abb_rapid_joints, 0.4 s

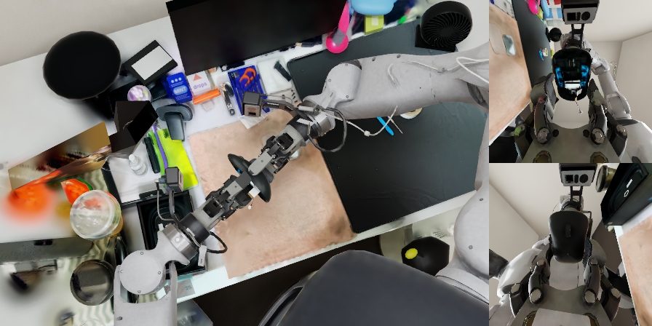R joints -18 -21 -17 -88 77 -41 56, 349 -175 217, 14 99 0, 0 -1 -100, 60. L joints 46 -76 -29 -70 -38 -12 -52, 352 -153 217, -14 -99 0, 0 0 100, 56. Camera 225 5 1162, 15 -19 -97, -78 -63 0
T_ROB_R: MoveAbsJ [-18.2,-20.8,-17.2,-88.3,77.2,-41.1,56.1], vmax, fine, tool0;
T_ROB_R: g_MoveTo 59.8;
T_ROB_L: MoveAbsJ [45.6,-76.3,-29.2,-69.9,-37.9,-12.1,-51.5], vmax, fine, tool0;
T_ROB_L: g_MoveTo 56.4;

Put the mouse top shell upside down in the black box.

T_ROB_R: MoveAbsJ [-18.2,-20.8,-17.2,-88.6,77.0,-41.1,55.8], vmax, fine, tool0;
T_ROB_R: g_MoveTo 77.5;
T_ROB_L: MoveAbsJ [45.6,-76.3,-29.0,-70.1,-37.8,-12.0,-51.5], vmax, fine, tool0;
T_ROB_L: g_MoveTo 15.1;
